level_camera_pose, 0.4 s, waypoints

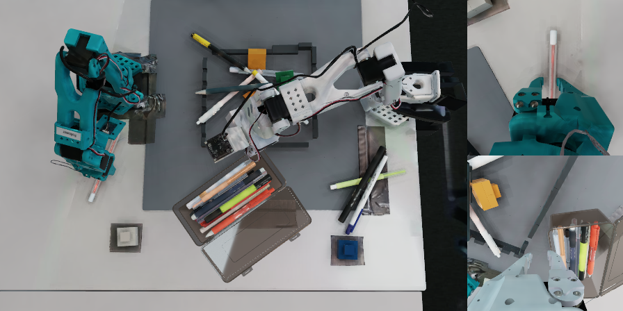R -14 784 138, -29 95 -11, 45 3 -89, 17. L -263 850 111, -3 100 -3, -94 -2 34, 17. Camera 863, -4 99 16, 100 4 0
R497696284471595489545503411017 L434713278497600497406498534017

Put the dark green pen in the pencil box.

R497696298469595494537506407021 L434713278497600497406498534000
